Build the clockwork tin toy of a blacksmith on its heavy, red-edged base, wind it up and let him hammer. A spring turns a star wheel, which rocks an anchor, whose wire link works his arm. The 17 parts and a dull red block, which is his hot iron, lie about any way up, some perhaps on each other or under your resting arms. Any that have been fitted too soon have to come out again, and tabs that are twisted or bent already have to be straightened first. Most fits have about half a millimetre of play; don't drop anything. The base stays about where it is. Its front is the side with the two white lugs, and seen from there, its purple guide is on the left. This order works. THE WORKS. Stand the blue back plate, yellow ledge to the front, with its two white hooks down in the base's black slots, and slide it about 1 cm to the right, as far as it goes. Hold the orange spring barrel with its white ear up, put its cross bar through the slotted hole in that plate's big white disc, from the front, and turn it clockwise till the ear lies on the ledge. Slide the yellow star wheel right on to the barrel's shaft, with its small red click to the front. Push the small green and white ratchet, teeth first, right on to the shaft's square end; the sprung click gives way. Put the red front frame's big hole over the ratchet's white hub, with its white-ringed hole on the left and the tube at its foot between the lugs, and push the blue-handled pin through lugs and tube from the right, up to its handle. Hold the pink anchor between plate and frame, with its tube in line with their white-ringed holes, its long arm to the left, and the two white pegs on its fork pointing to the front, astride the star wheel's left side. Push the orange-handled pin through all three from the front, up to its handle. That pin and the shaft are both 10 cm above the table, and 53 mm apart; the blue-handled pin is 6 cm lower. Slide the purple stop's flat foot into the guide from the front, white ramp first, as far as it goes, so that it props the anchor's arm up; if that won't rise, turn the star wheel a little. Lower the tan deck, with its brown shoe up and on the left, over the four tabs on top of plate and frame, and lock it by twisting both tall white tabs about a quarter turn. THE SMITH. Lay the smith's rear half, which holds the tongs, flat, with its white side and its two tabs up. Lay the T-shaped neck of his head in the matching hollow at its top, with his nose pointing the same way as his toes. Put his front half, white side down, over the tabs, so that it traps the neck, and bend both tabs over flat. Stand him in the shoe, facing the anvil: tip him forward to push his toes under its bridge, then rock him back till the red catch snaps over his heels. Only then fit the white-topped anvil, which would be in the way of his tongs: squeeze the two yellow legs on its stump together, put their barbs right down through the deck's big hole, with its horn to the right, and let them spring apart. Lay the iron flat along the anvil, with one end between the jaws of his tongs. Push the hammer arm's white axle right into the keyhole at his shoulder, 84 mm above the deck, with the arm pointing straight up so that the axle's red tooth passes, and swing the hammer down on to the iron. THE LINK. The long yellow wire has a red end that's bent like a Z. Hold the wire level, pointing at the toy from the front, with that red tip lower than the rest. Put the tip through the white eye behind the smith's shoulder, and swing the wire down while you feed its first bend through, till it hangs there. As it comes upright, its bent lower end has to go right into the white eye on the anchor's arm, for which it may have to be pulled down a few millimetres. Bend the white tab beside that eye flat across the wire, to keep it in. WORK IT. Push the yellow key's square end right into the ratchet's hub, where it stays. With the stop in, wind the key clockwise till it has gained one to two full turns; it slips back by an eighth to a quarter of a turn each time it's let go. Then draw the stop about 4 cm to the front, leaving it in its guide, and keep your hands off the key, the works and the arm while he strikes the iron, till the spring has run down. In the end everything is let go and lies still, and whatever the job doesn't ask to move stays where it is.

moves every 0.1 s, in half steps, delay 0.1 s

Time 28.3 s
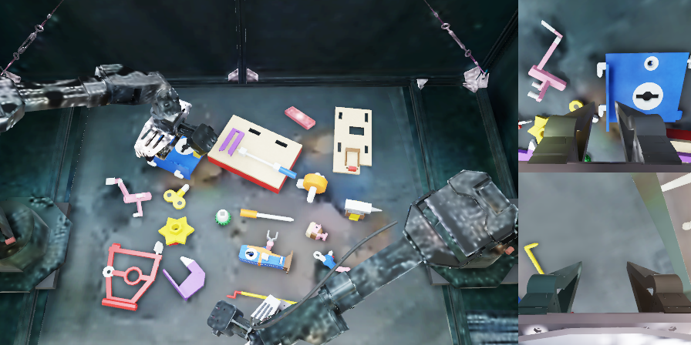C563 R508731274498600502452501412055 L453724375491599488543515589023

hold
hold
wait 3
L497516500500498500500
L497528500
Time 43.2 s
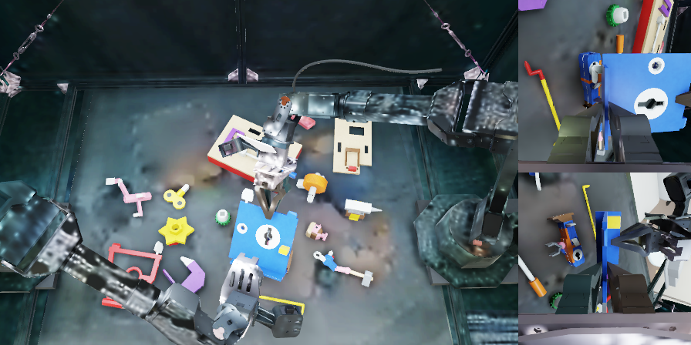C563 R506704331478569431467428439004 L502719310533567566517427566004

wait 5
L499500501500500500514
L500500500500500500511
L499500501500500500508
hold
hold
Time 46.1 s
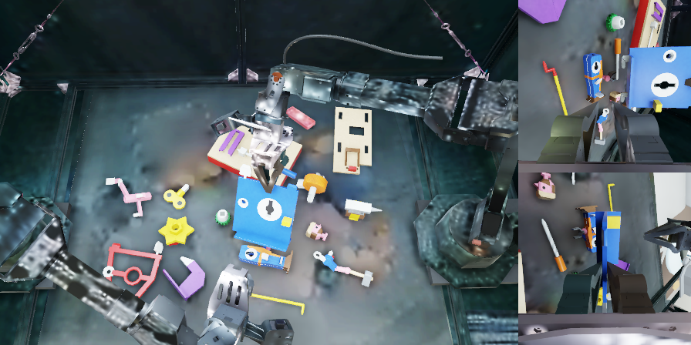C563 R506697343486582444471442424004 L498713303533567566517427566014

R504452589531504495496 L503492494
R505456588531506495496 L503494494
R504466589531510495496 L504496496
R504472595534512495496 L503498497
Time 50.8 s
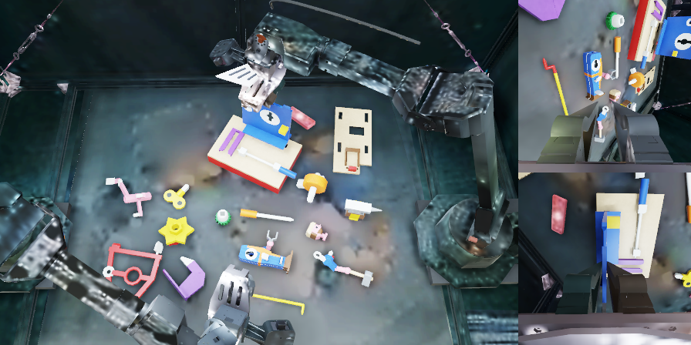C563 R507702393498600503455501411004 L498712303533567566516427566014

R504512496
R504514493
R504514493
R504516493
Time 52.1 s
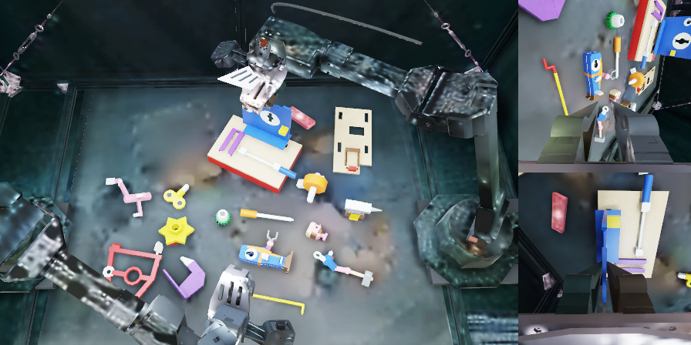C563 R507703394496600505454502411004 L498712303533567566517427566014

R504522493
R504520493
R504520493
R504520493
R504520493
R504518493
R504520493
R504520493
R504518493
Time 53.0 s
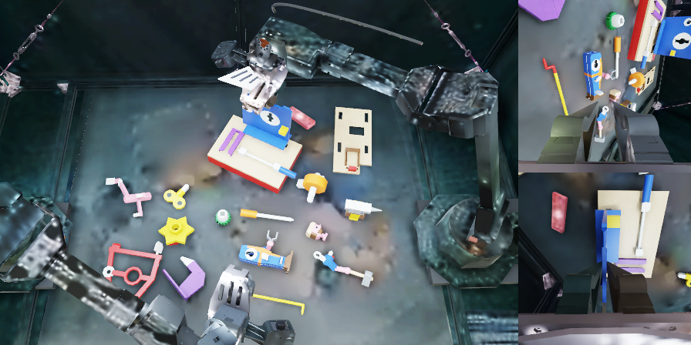C563 R507703394496600505454502411004 L498712303533567566517427566014

R504518493
R504518493
R504518493
R504518493
R504518493
R504520493
R504518493
R504510493
R504502493
R504498493
R501488496
R497490497
R494492500
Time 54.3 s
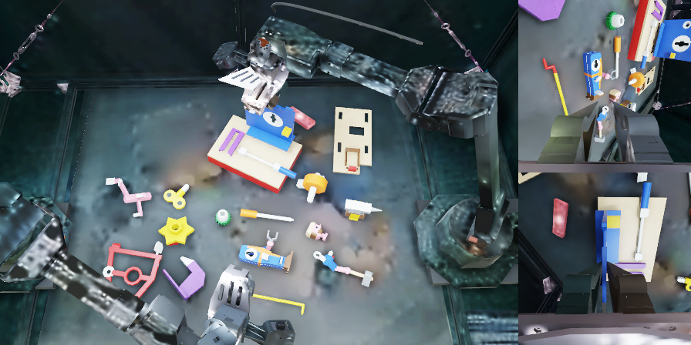C563 R509703393499600503454502411004 L498712303533567566517427566014

R494496500
R494496500
R493496499
R496496499
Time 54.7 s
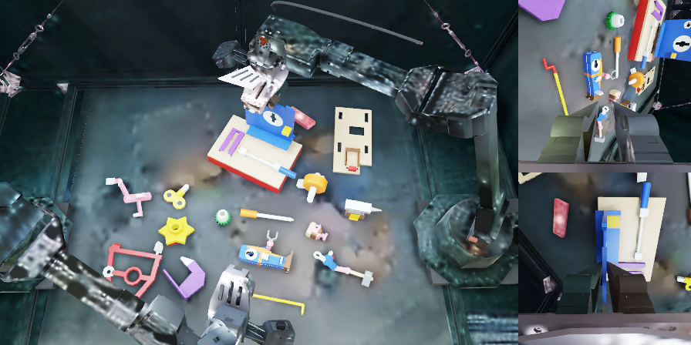C563 R509702393499600503454502411004 L498712303533567566517427566014

R497498500
hold
hold
hold
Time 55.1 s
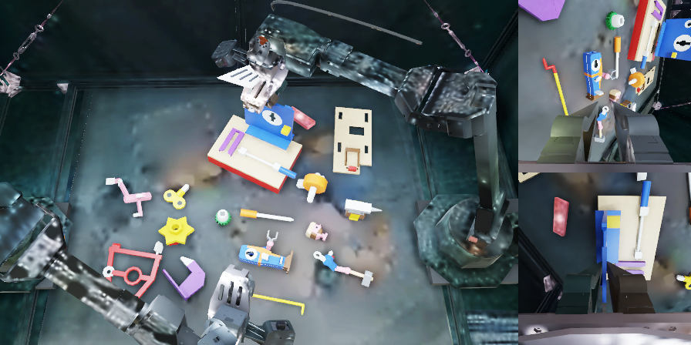C563 R508702393498600503454502411004 L498712303533567566517427566014

R499502496501500501496
R500506494501500504496
R501508493
R504508493
R504506493
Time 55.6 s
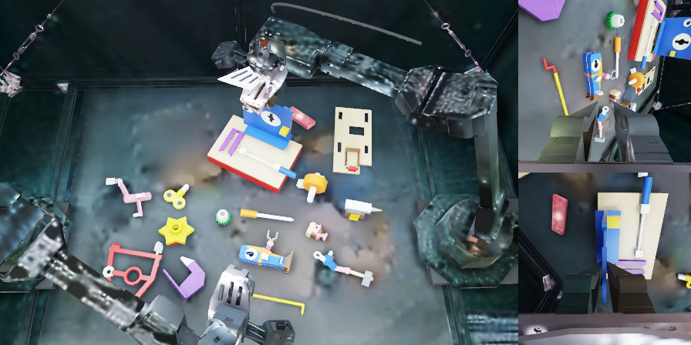C563 R508703394497600504454502411004 L498712303533567566517427566014

R504510493
R504514493
R504518493
R504520493
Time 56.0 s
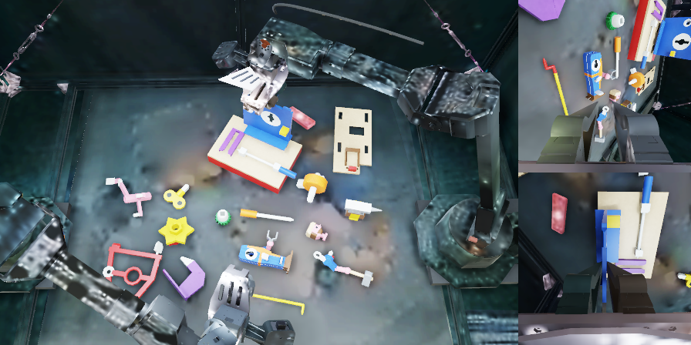C563 R508703394496600505454502411004 L498712303533567566517427566014

R504522493
R504522493
R504522493
R504522493
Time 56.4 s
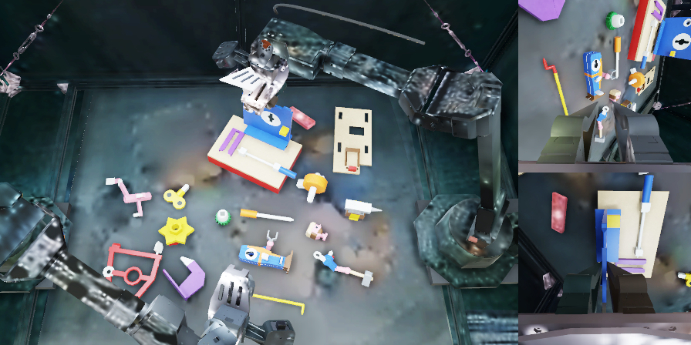C563 R508703394495600505454502411004 L498712303533567566517427566014

R504522493
R504522493
R504522493
R504522493
R504522493
R504522493
R504522493
R504522493
R504522493
R504522493
R504514493
R504506493
R506498492
R504492493
R501492496
R500496497
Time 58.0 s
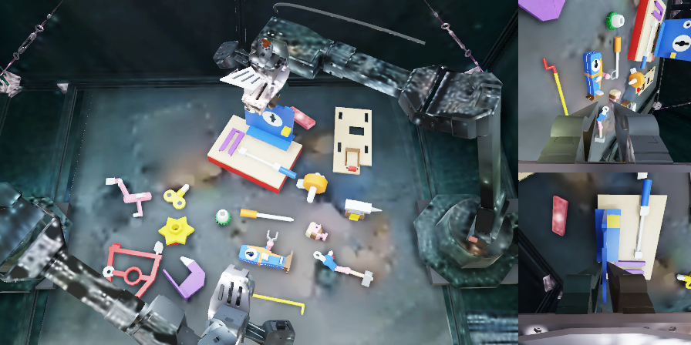C563 R508703393497600504454502411004 L498712303533567566517427566014

R499500496
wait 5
R499502501
R496502507501500501496
R494504506
R496504507
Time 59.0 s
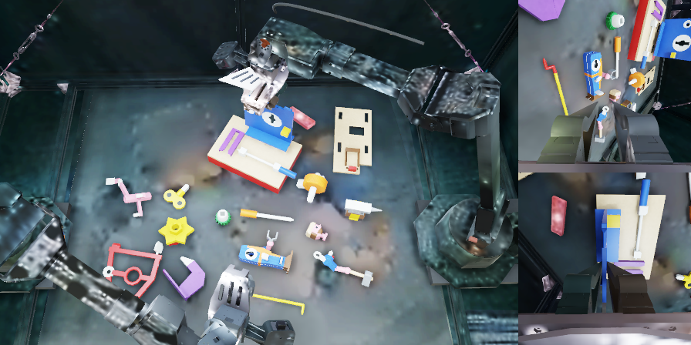C563 R508703393497600504454502411004 L498712303533567566517427566014

R499506507
R499508504
R500512503
R500514503
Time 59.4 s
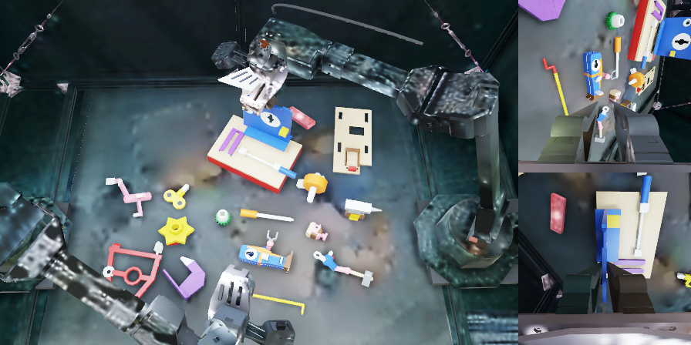C563 R507703393496600504454502411004 L498712303533567566517427566014

R500516503
R501520504
R501522501
R500520503
R500520503
R501520501
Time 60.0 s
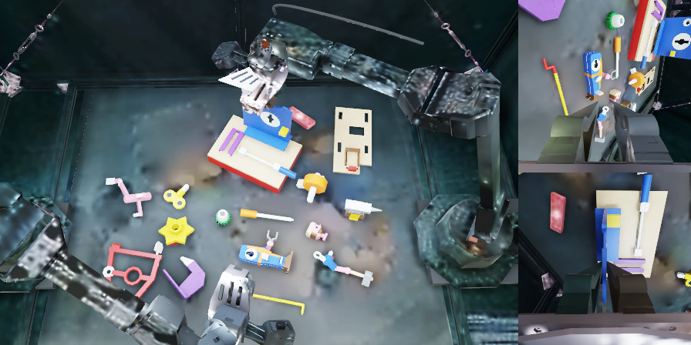C563 R507703393495600505454502411004 L498712303533567566517427566014

R503520503
R501520501
R503520503
R503520503
R501520501
R503520503
R501520501
R503520503
R501520501
R501520501
R501520501
R503520503
R501520501
R503522503
R503522503
R503520503
R503522503
R503520503
R503522503
R503522503
R503522503
R503522503
R503522503
R503522503
R503522503
R503522503
R503514503
R503506503
R503498503
R503488503
R501488504
R501492504
R503496506
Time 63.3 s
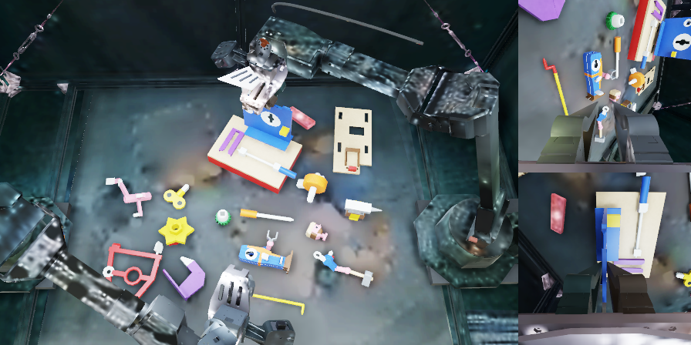C563 R507703393496600504454502411004 L498712303533567566517427566014

R501498504
R501498504
R501496504
R501498504
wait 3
R503500497500498503496
R504502496
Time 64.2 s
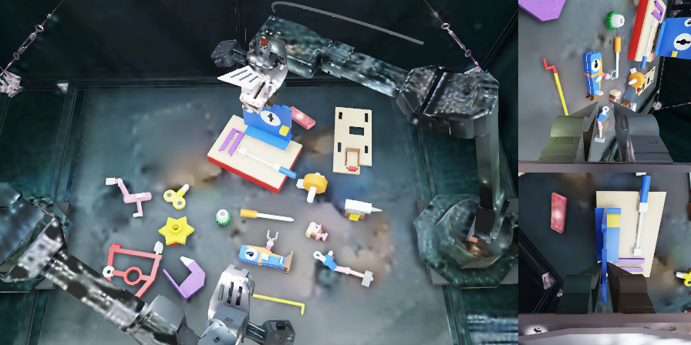C563 R507702393495600505454502411004 L498712303533567566517427566014

R509504492501496501496
R511500489
R510502490501496501496
R510504490
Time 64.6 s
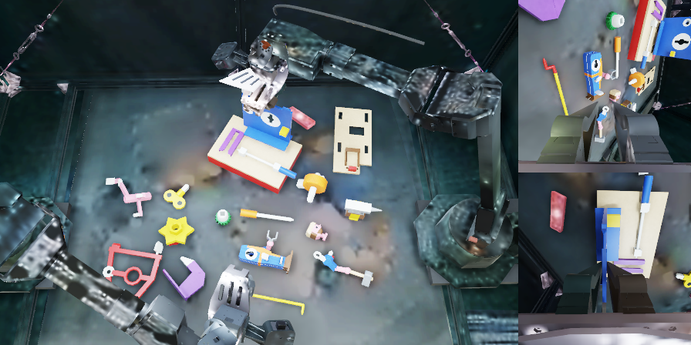C563 R507704393494600505456502410004 L498712303533567566517427566014

R509506494
R507508496
R506510494
R506514494
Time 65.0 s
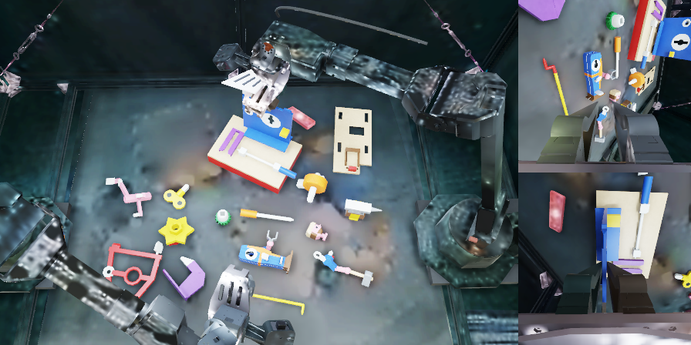C563 R508704393493600506456502410004 L498712303533567566517427566014

R506518494
R506520494
R506520494
R506520494
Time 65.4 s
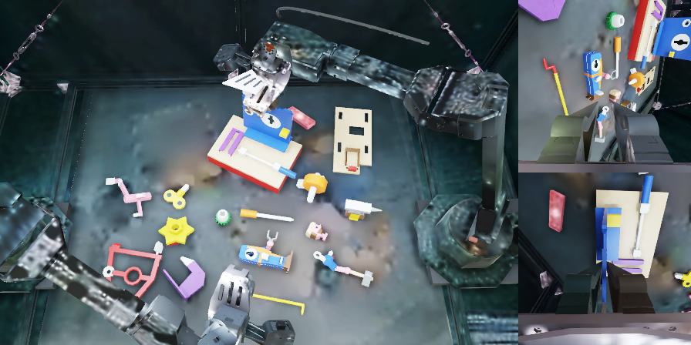C563 R508704393492600506456502410004 L498712303533567566517427566014

R506520494
R504520496
R506520494
R506520494
R504518496
R506520494
R506518494
R506520494
R506520494
R506520494
R506520494
R506512494
R506504494
R506496494
R504488496
R503490497
R500496497
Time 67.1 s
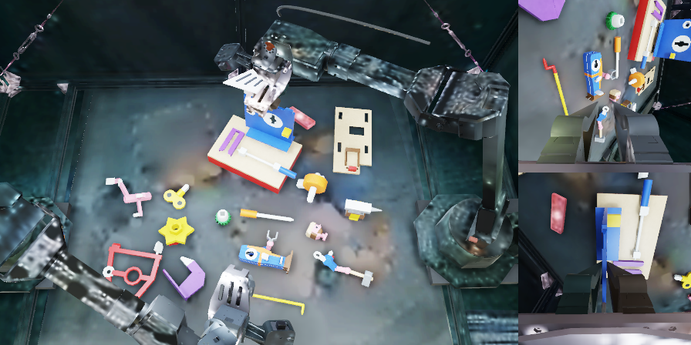C563 R508703392494600506456502410004 L498712303533567566517427566014

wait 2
R499500501501502501497
R496500504501506501497
R493502507500508503497
R493504510500508503497
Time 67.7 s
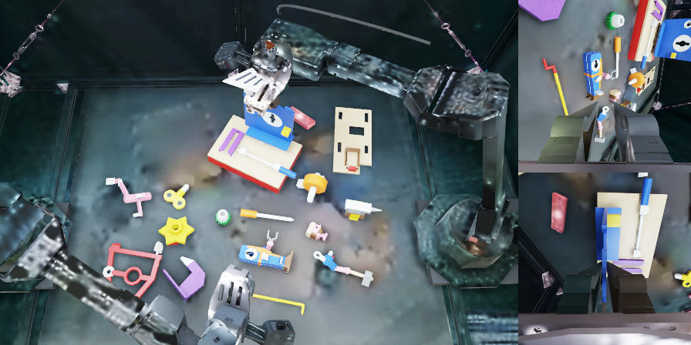C563 R508702393493600506455503411004 L498712303533567566517427566014

R494506508500506503497
R497508508501506501497
R497510506
R499512504
